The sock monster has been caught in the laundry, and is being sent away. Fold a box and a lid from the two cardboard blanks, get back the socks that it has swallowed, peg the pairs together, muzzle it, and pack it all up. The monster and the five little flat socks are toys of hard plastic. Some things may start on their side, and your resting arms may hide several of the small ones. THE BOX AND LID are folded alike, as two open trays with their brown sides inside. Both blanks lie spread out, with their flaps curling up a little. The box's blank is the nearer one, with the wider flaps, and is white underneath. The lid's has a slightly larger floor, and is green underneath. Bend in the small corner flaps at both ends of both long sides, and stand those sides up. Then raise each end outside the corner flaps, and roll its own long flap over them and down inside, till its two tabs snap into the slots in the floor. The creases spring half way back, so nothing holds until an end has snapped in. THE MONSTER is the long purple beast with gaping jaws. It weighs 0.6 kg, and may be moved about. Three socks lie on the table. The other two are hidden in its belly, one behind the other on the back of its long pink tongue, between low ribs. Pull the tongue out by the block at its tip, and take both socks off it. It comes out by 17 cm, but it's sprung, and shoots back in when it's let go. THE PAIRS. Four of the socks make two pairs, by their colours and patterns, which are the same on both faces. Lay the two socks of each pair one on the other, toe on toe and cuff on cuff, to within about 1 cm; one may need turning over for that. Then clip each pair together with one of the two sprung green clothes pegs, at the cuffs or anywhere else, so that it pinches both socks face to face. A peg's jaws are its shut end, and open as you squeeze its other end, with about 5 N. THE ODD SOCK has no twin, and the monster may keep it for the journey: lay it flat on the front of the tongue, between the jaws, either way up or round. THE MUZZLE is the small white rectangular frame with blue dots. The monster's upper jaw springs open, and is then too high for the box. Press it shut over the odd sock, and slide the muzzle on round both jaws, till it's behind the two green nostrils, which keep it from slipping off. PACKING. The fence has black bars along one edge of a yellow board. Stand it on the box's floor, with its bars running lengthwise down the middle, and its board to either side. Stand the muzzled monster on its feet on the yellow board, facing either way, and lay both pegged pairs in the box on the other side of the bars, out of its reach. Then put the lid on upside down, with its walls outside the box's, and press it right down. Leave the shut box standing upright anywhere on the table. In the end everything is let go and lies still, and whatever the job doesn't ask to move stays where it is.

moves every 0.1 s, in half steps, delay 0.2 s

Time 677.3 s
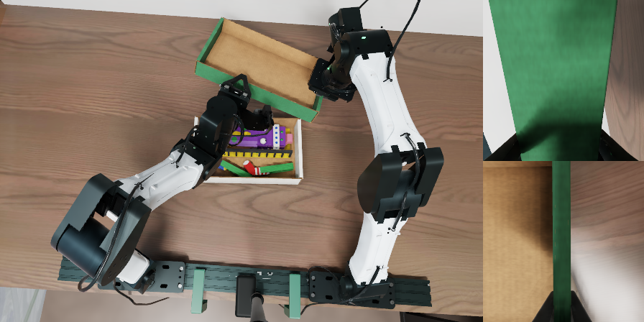C572 R550692357490598518592516465008 L502681359529529591476594477043

L508504499498502496494
L508504499498502496504
L506502500
L506502500
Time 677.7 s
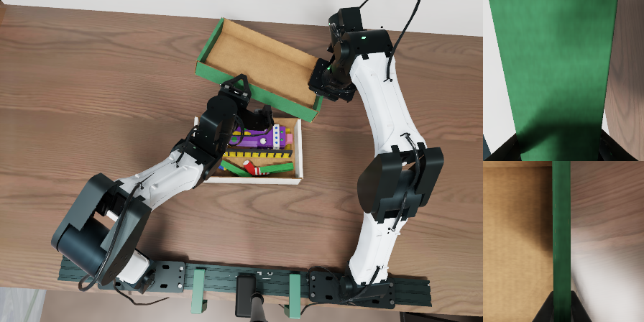C572 R550692357490598518592516465008 L502681359530529591477595477043

hold
hold
R498500500500500502524
R496500500500500502524
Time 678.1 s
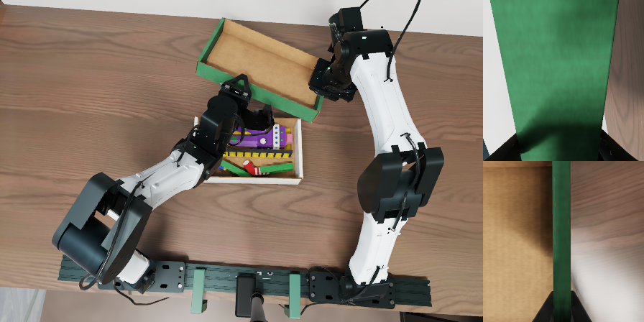C572 R551692357491598518592515465008 L502681359530529591477595477043

R498500500500500500517
L500494500
L500494500
L498494500
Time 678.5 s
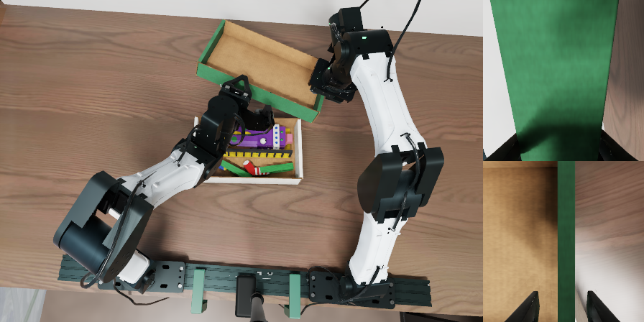C572 R550692357490598518592516465031 L503682359530530590478595476043

L500494500
L500494500
L500494500
L500494500
R500484496 L500494500
R502470494 L500494500
R505448492 L500494500
R505436492 L498494500
R531448484 L500494500
R557466478 L500494500
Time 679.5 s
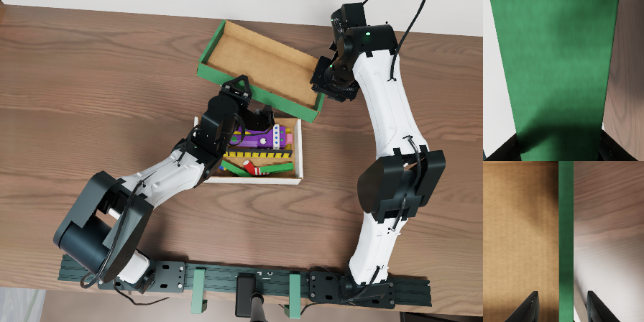C572 R551687356490598516592515464031 L503682359530530590478595476043

R572478469 L500494500
R579478459 L500494500
R577476455504494502500 L500494500
R577480455506492502500 L500494500
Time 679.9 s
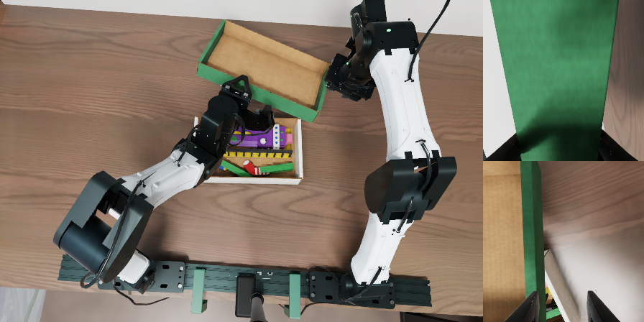C572 R559684354491598516591514461031 L503682359530530590478595476043

R554484466506490502500 L498494500
R524484476504490502500 L498494500490492471500
R503486486504490502500 L498496498480482441500
R495486488504492502500 L500496498472476416500
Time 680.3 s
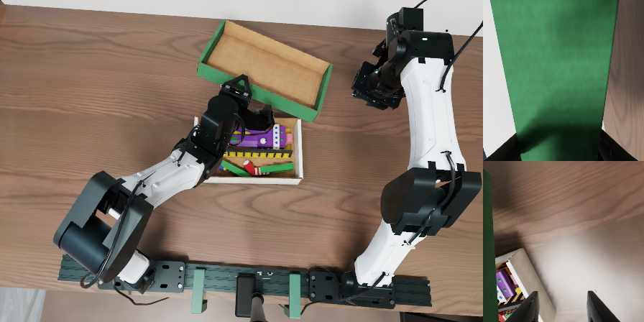C572 R571683349491598516591515460031 L503682359530530590479595475043

R497488488504494502500 L500494498467470404500
R497488488504494502500 L500496498465468396500
R497486488504496502500 L500494498465468394500
R497484488 L498494500465466392500
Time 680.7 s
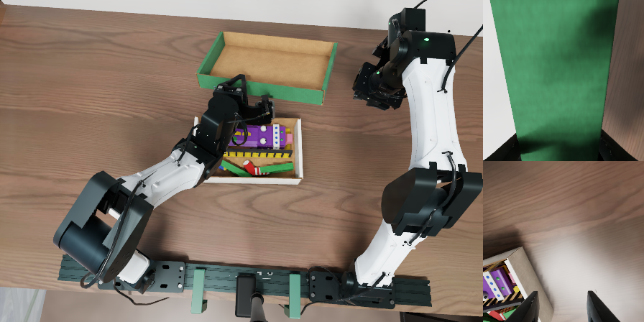C572 R572683348490598516591515462031 L503682359531530590517592463043

R499484488 L498494498465466392500
R499484488 L498494498465466392500
R499484488 L498494500465466392500
R497484488 L498494500465466392500
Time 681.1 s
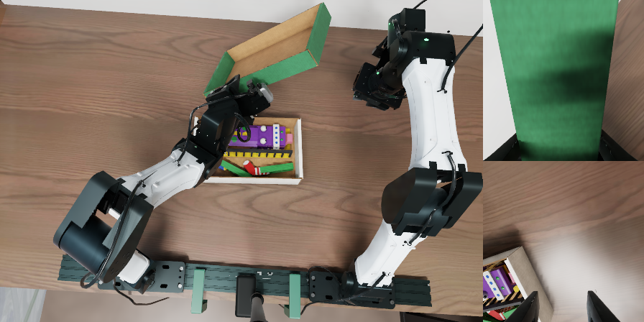C572 R571683348490598516591515463031 L503682359531530590564563457043

R499484488 L498494498465466392500
R499484488 L498494498465466392500
R499484488 L498494500465466392500
R499484490 L498494500465466392500
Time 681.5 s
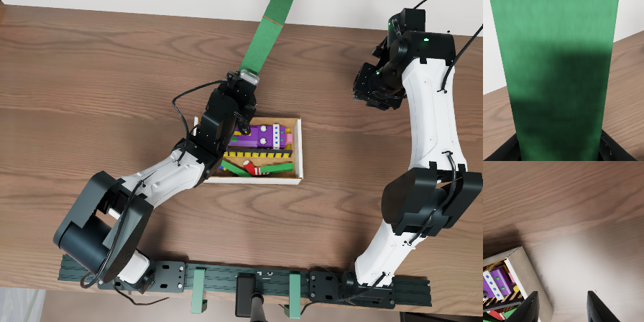C572 R571683348490598516591515463031 L503682359530530590592515464043

R499484488 L498494500465466392500
R499486492 L498494500465466392500
R499490492 L498494500465466392500
R500492494 L498494500465466392500
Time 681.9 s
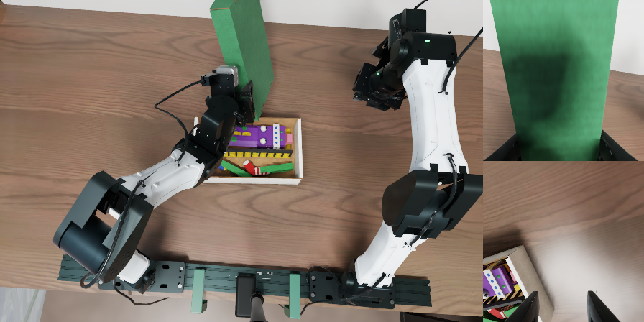C572 R571682348490598517592516463031 L503682359530531590590461483043

R500492494 L498494500465466392500
R500492494 L498494498465468394500
R500492494 L498494500465468394500
R500492494 L508502471481472421500
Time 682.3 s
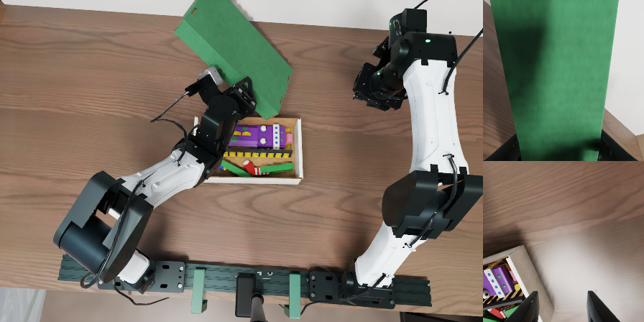C572 R571682348490598517592516463031 L503682359530531590559420507043

R500494494 L516512445494476446500
R502494496 L514526433500480472500
L505544424501478486500
L497536424507472491500
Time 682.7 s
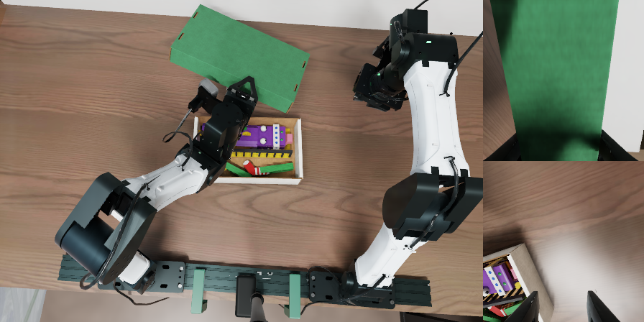C572 R571681347490598518592516464031 L507680355532525591521404518043

L495538430506474496500
L491550428504472500500
L489558429504470502500
L487560431502472504500
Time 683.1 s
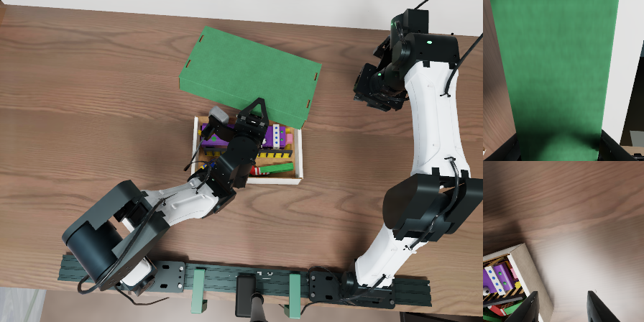C572 R571681347489598518592517464031 L513681344529515594510401513043

L485560431502470506500
L485554427506468504500
L485554431504472506500
L480556435503472508500
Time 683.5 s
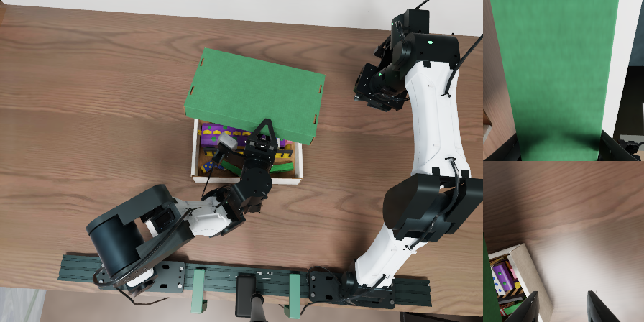C572 R571681347489598518592517464031 L518685333522509597503400508043

L476548443504472506500
L478544445505474508500
L477540453503476510500
L478530467501480512500
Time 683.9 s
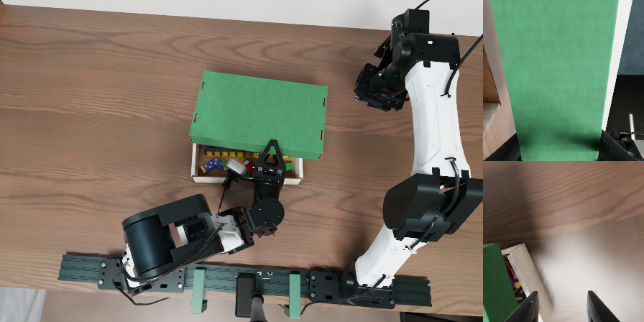C572 R571681347489598518592517464031 L521689322514503599497400504043

L479530479501484512500
L483530485501488512500
L487534487501490514500
L489532487501492514500
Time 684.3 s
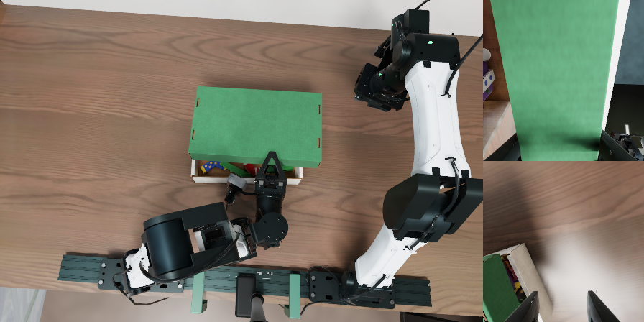C572 R571681347489598518592517464031 L520692318507501600495400502043

L489532487499494514500
L489532487499494516500
L489530487499496514500
L489526489499496514500
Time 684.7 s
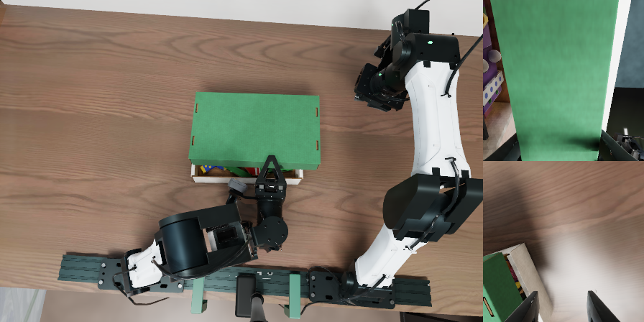C572 R571681347489598518592517464031 L520695317505500600495400501043

L489520491499496514500
L489516493499496514500
L489514493499496514500
L489516493499496514500
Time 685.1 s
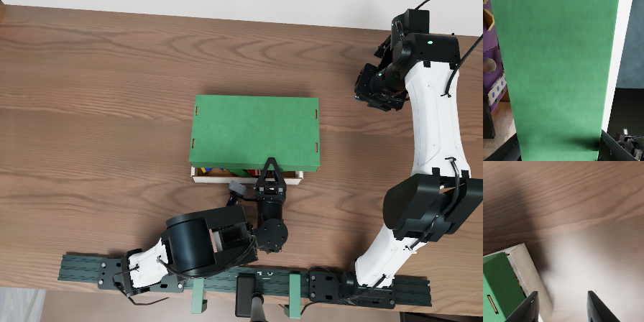C572 R571681347489598518592517464031 L520697316505500600495400500043

L489516493499498514500
L489516493499498514500
L489516493499498514500
L489516493499498516500
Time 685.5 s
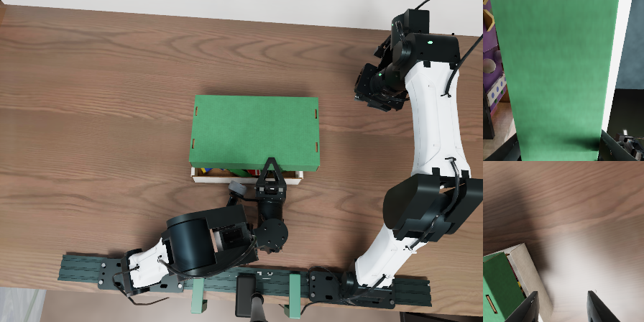C572 R571681347489598518592517464031 L520697316504500600494400500043

L489518493497498516500
L489518493497498516500
L489516493499498514500
L489512493499498512500
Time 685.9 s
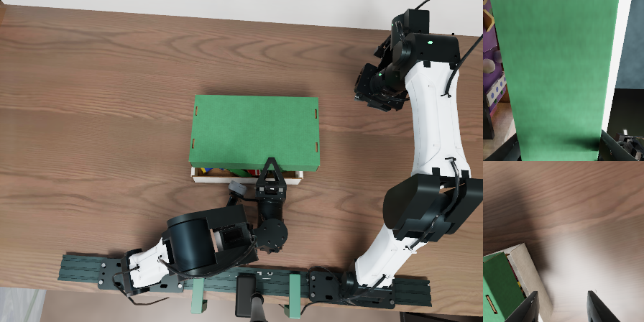C572 R571681347489598518592517464031 L520697316504500600495400500043

L489514493499498512500
L489516493497498514500
L489516493497498514500
L489514493499498512500
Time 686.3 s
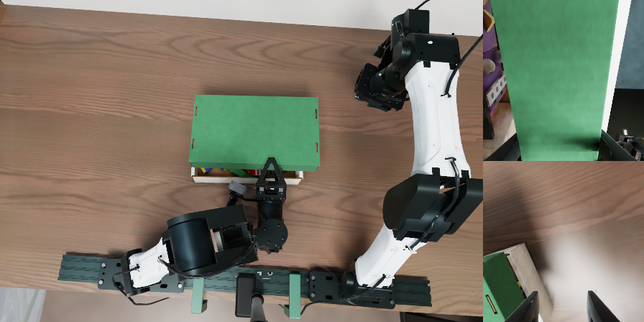C572 R571681347489598518592517464031 L520697316504500600495400500043

L489512493499498510500
L489512493499498510500
L489514493499498512500
L489514493499498512500
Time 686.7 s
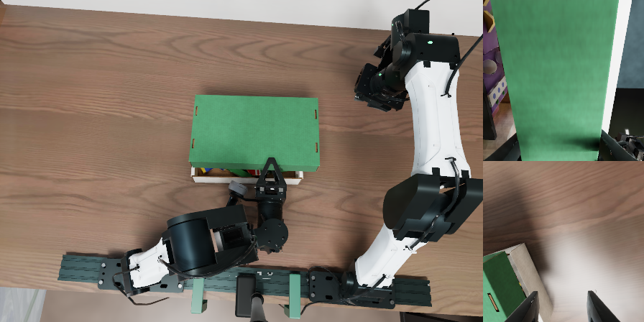C572 R571681347489598518592517464031 L520697316504500600496400500043

L489514493499498512500
L489514493499498512500
L489514493499498512500
L489514493499498512500
L489514493499498512500
L489514493499498512500
L490512495499498510500
L490512497499498508500
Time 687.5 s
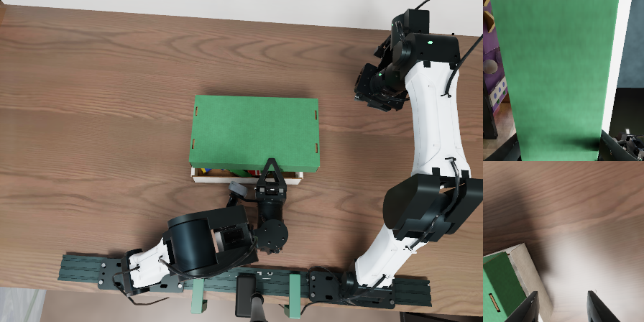C572 R571681347489598518592517464031 L520697316504500600497400500043

L490512497499498508500
L490512497499498508500
L490510497499498508500
L490510497499498508500
L492510497499500508500
L492510497499500508500
L484514499496498506500
L478516499492496505500
L472516502492496501500
